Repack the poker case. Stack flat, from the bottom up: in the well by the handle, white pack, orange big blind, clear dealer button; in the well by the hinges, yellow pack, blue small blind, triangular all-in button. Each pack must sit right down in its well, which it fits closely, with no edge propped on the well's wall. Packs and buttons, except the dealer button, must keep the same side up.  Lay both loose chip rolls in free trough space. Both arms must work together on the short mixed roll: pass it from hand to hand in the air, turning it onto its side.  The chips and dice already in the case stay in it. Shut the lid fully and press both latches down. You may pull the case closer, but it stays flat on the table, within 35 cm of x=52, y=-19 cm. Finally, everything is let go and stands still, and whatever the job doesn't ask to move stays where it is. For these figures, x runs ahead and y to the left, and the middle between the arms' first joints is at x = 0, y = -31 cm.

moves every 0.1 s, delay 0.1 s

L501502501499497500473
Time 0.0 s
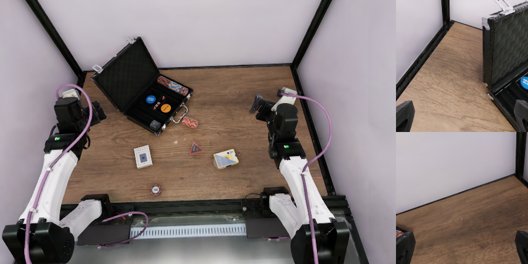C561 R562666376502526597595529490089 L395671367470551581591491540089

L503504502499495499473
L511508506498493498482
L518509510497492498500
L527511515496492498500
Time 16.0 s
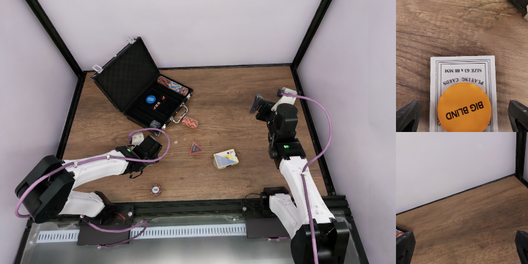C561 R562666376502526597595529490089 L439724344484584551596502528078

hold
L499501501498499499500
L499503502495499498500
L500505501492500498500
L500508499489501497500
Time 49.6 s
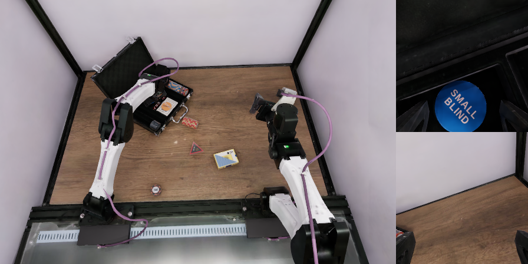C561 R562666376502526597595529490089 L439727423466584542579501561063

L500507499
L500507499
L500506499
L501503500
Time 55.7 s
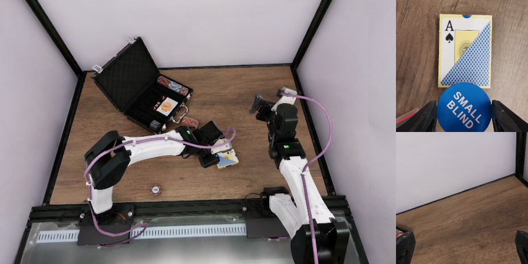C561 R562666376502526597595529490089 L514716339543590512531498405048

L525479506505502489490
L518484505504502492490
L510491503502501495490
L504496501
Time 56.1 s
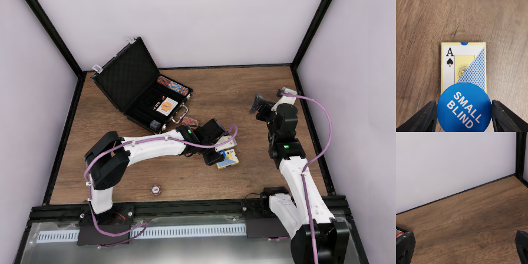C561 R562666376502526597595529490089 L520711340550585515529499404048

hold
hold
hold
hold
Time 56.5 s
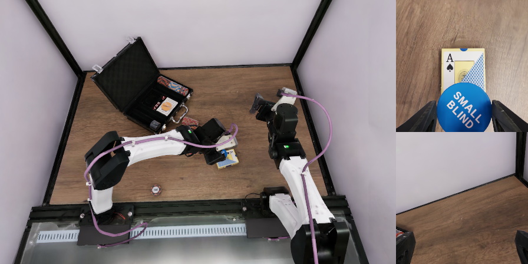C561 R562666376502526597595529490089 L521710341552584515528500404048

L503503502
L508506503500499500490
L515511504
L520517505501499499490
L518523504
L515526504
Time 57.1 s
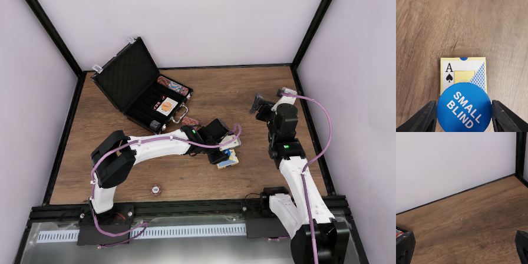C561 R562666376502526597595529490089 L525713342553584515527500404048

L508525504
L504523504500498500490
L500520503
L496521501499498502490
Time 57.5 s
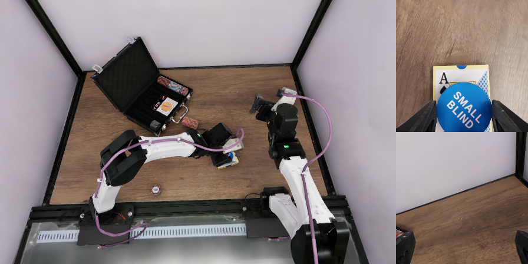C561 R562666376502526597595529490089 L528719342554583515527500404048

L494519499499498503490
L492518499499498504490
L492515498499498503490
L492514498499498503490
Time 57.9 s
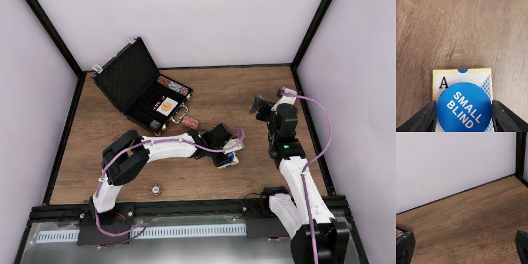C561 R562666376502526597595529490089 L529720343554583515527500404048

L492514498499498503490
L492513498499498504490
L493511499499498503490
L495508500499498503490
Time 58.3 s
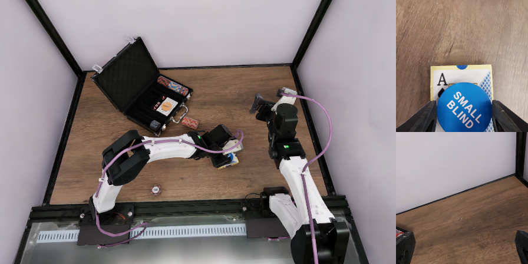C561 R562666376502526597595529490089 L528723342553583515527500404048

L496506500
L498503501
hold
hold
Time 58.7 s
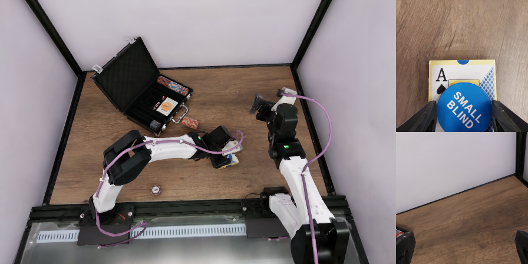C561 R562666376502526597595529490089 L527724342552584515528500404048

hold
hold
L499499499500500500532
L500499500500500500532
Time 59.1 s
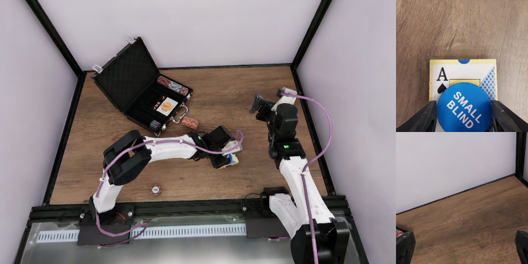C561 R562666376502526597595529490089 L527724342552584515528500404051

L500499500500500500524
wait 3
L500501500
L500504500
L500507500500500501500
L500509500
L500508500
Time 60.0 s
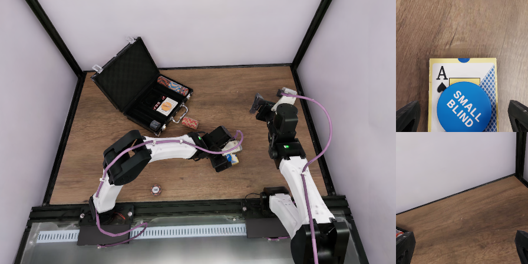C561 R562666376502526597595529490089 L527725342551585515529500404078

L501506500
L501502501
L501502501
L501502501
L502502501
L501502501
hold
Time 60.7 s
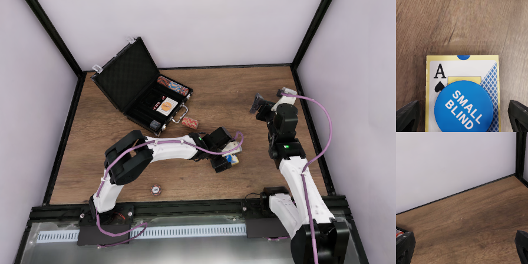C561 R562666376502526597595529490089 L527726342550585515529500404078

hold
hold
hold
L500500500499500501473
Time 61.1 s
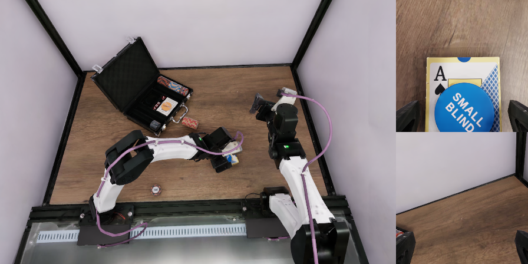C561 R562666376502526597595529490089 L527726342551585515529500404078

L500500500499500501473
L500500500500500501483
L500500499499500501488
L500500499499500501488
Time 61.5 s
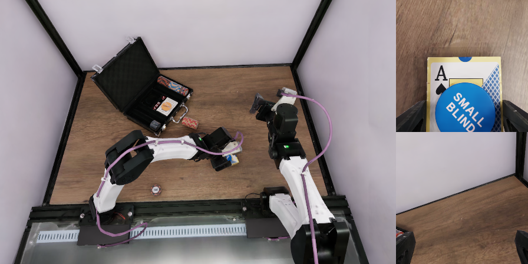C561 R562666376502526597595529490089 L527726342551585515529500404065

L500500500499500501488
L502491500500500500490
L503482501501500498490
L504468502
L504454503501500497490
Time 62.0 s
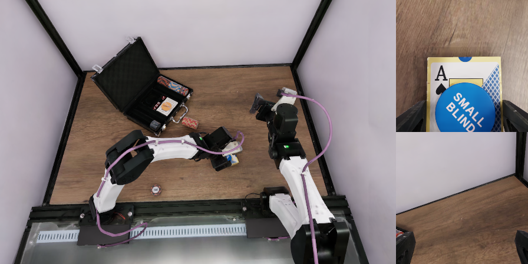C561 R562666376502526597595529490089 L527726342549586515529500404065

L496443510501498497490
L489435519501495496490
L473438531500492496490
L462443542500489495490
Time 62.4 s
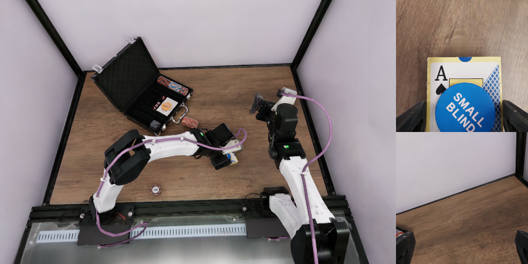C561 R562666376502526597595529490089 L523720343544589513531498405065

L450453555499487495490
L444463560498487495490
L438473559497488496490
L436478556497489496490
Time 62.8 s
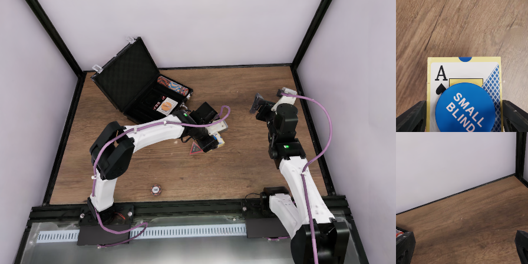C561 R562666376502526597595529490089 L509713359542589517546496411065

L435479554497490496490
L436478554497490496490
L438477555498490496490
L440476559498489495490
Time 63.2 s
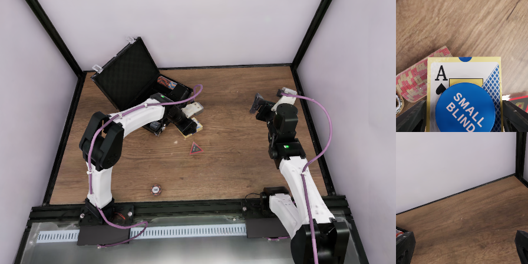C561 R562666376502526597595529490089 L482713379536591519562491422065

L443480561498489496490
L441489559496489497490
L443494553495490498490
L447493549495490497490
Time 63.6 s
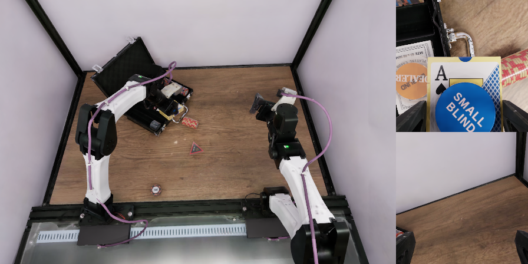C561 R562666376502526597595529490089 L465710397534591523573489433065

L454490542497492497490
L461488538498493497490
L468489531499495496490
L473490528499496496490
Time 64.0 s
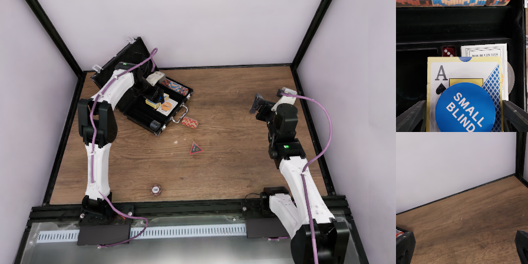C561 R562666376502526597595529490089 L447711414531592524582488444065

L478492524500497496490
L482492523502497496490
L488495517503498496490
L493498512504499496490
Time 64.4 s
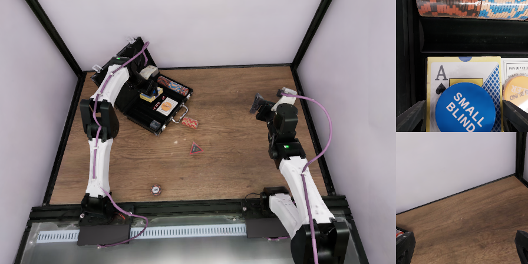C561 R562666376502526597595529490089 L440713421530592526585487449065

L498499504503500496490
L502500501503501496490
L502499498502501496490
L503491500503501496490
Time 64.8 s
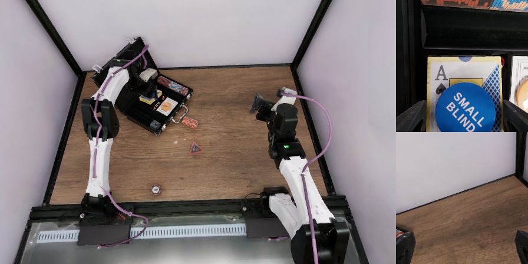C561 R562666376502526597595529490089 L440718420529593523585486450065

L503482504506501495490
L501482504506500496490
L501482504505500497490
L501482504505500497490
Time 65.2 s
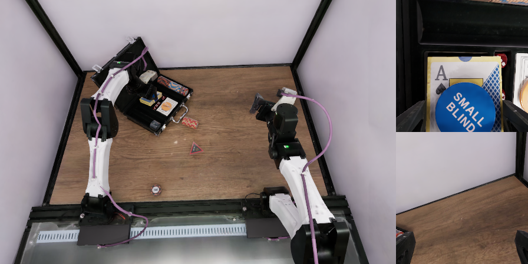C561 R562666376502526597595529490089 L439720420530592523585485450065

L501482504505500497490
L501481504505500497490
L501482504504500497490
L501482504504500497490
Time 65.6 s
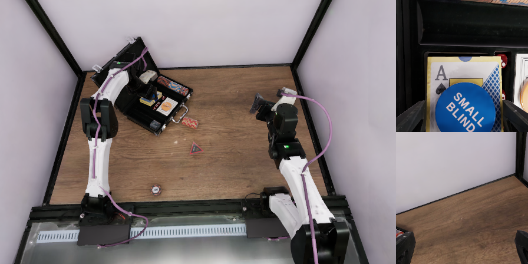C561 R562666376502526597595529490089 L440720420531592523585485450065

L501482503504500498490
L502483503504501498490
L501487503503501499490
L501493502
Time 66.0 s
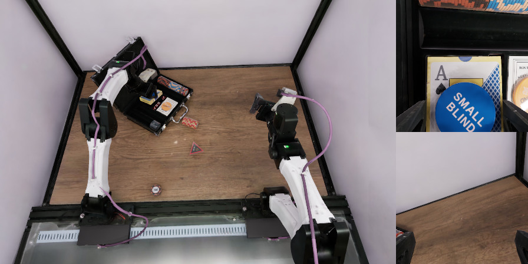C561 R562666376502526597595529490089 L440716421532591526584485449065

hold
L500503501
L499503501
L499503501
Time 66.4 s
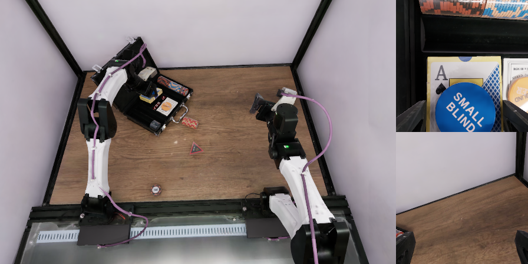C561 R562666376502526597595529490089 L440714421533591527584485448065

L500504500
L500506499
L499507498
L499508498
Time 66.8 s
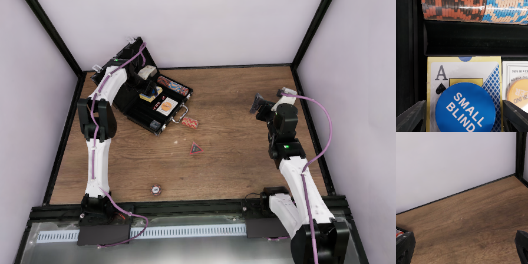C561 R562666376502526597595529490089 L441713422533590528584485448065

L499508498
L499508498
L499507499
L499507499
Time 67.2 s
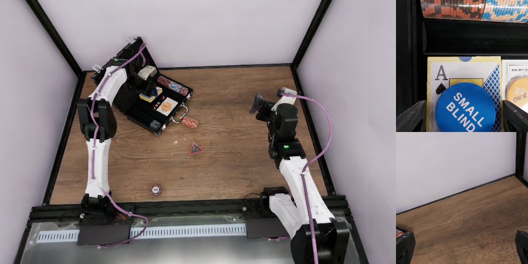C561 R562666376502526597595529490089 L441713421533590528584485448065

L500507499
L500506499
L500503499
L499501500
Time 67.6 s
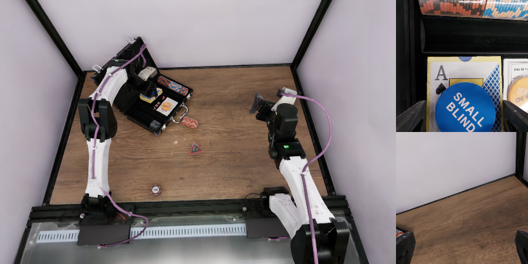C561 R562666376502526597595529490089 L441715421533591527584485448065

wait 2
L499501501
L498502502501500502490
L498506501
L498510500
L497512498
L496511497500499502490
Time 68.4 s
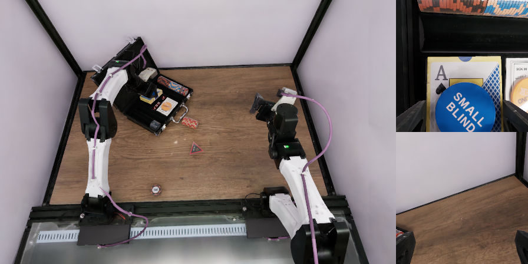C561 R562666376502526597595529490089 L440717420533591525584484448065

L497502500
L497496503503499502490
L497496502
L496496502
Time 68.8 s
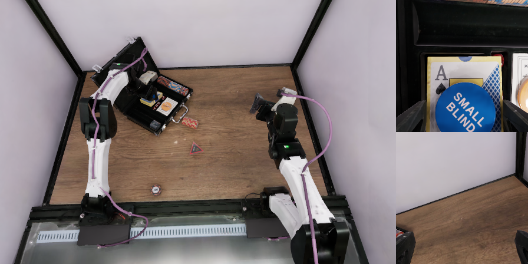C561 R562666376502526597595529490089 L440720420533591525584484448065

L496495501
L496495501
L497496501
L497496501
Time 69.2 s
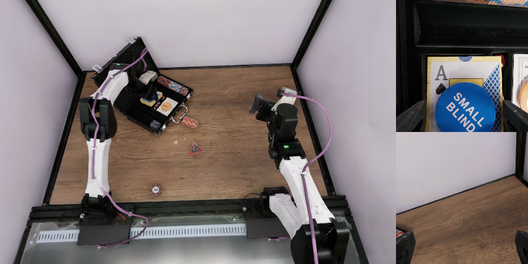C561 R562666376502526597595529490089 L440720420533591525584484448065

L497496501
L497495500
L498496500
L499496500
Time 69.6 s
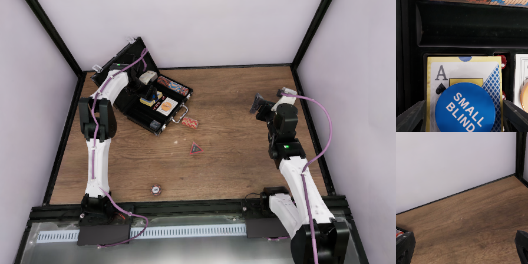C561 R562666376502526597595529490089 L440720420532591526584485448065

L500496500
L500496499
L500496499
L501496499
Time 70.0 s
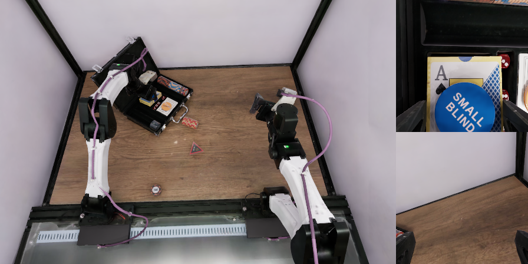C561 R562666376502526597595529490089 L439720420530592527585487449065

L502496499
L502497499
L501497499
L501497499
L502497499
L502497500
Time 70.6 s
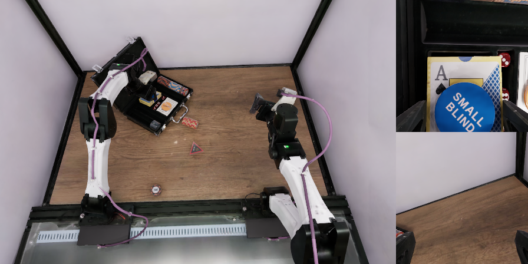C561 R562666376502526597595529490089 L439720420530592526585487449065

L502497501
L501497501
L502497502
L501497506503501499490
L500497511506501500490
L500497514507501501490
L500498515508501501490
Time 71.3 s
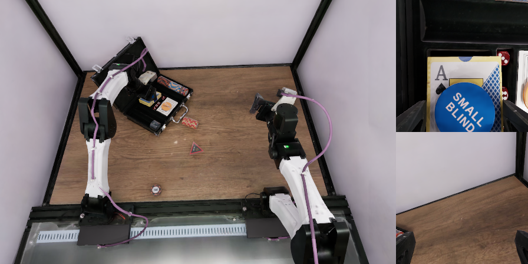C561 R562666376502526597595529490089 L439720420530592526585487449065

L500498515509501501490
L499500516509501501490
L499501515510501502490
L499501516510500502490
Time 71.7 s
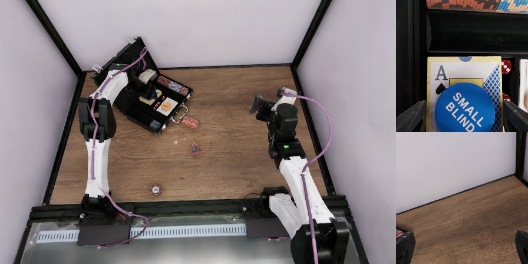C561 R562666376502526597595529490089 L439719422530590530585489448065

L499501516512500502490
L498501517513500502490
L499501518514500502490
L499501518514500503490
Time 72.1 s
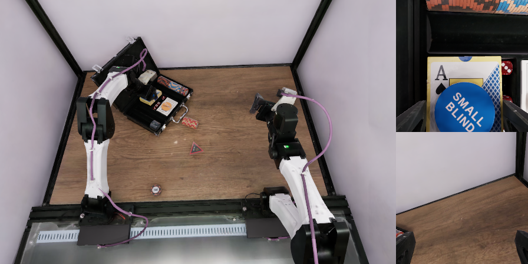C561 R562666376502526597595529490089 L439720422531589534585491448065

L499503515514500503490
L499504513513500503490
L499508508511500503490
L498510503508500503490
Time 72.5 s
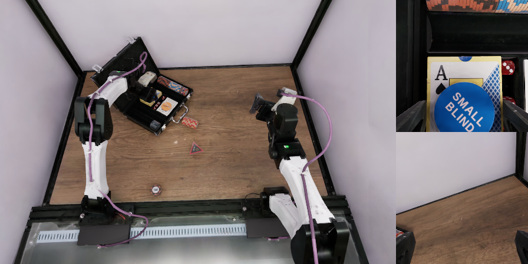C561 R562666376502526597595529490089 L439721422530587539585494447065

L498510501506500503490
L498510499504500503490
L499509499502500503490
L499509500501500503490
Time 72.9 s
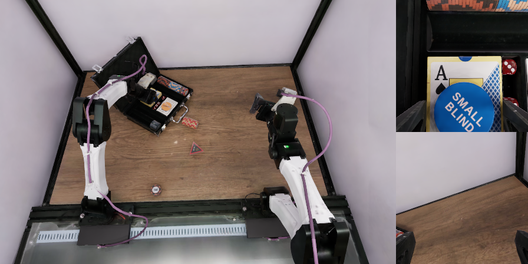C561 R562666376502526597595529490089 L439722421530585543585496447065

L499509500500500503490
L499510499500500503490
L499510500500500503490
L499509500500500503490
L499509499500500503490
L498509500
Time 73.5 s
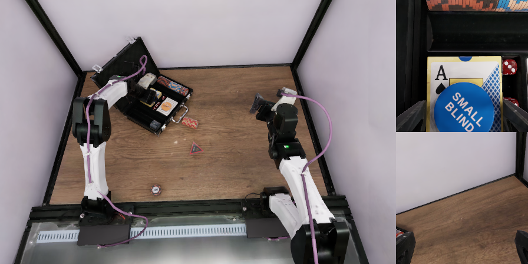C561 R562666376502526597595529490089 L439722421529585543585498447065

L498508500
L498506500
L499505500
L499505500
L499505499
L499505499
L499505500
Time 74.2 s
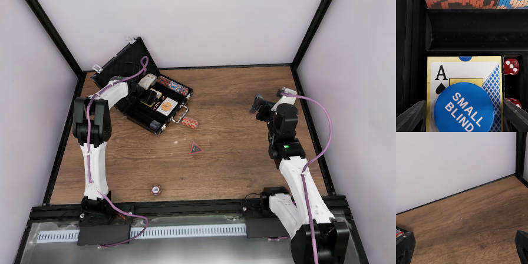C561 R562666376502526597595529490089 L439723421528585544585499447065

L499504500
L499504500
L499504500
L499504500
L499504500
L500504499
L500503499
L500503499
L499503500
L500502499
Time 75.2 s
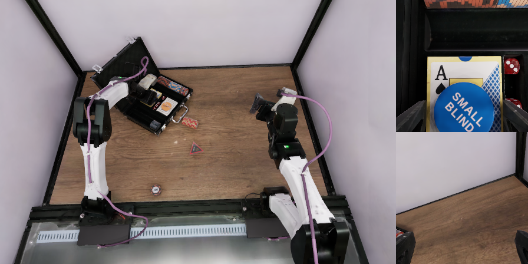C561 R562666376502526597595529490089 L439723421528585543584499447065

L500501499500500500514
L500501499500500500509
L500501499500500500507
hold
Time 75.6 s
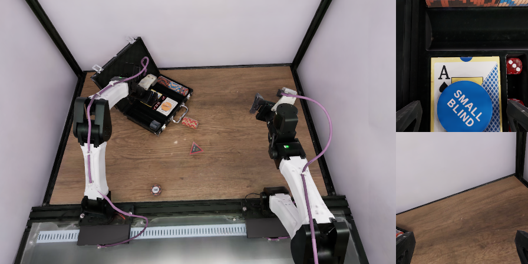C561 R562666376502526597595529490089 L439724421528586544585500447074

hold
hold
hold
hold
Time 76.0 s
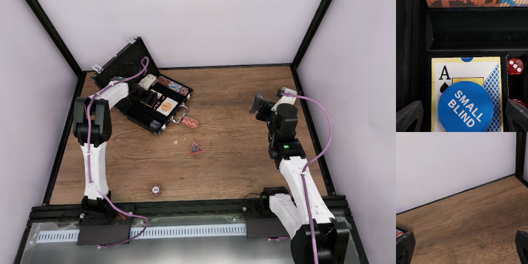C561 R562666376502526597595529490089 L439724422528585544585500447073

hold
L500500498
L500500498
L501500498
L501500498
L501500498
L500501498
L501500498
L501500498
L501500498
L500500498
L500500498
L501500498
L501500498
L501500498
hold
L500501498
L501500498
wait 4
L500491501
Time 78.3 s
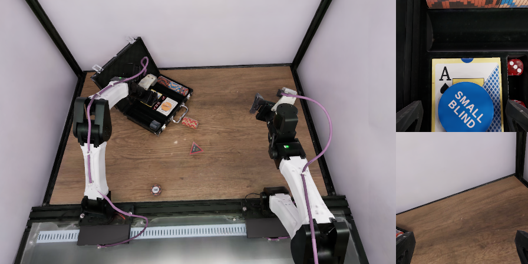C561 R562666376502526597595529490089 L439724422528585544585500447073

L500483502501500500500
L500469504
L500456509505499500500
L506447505505499500500
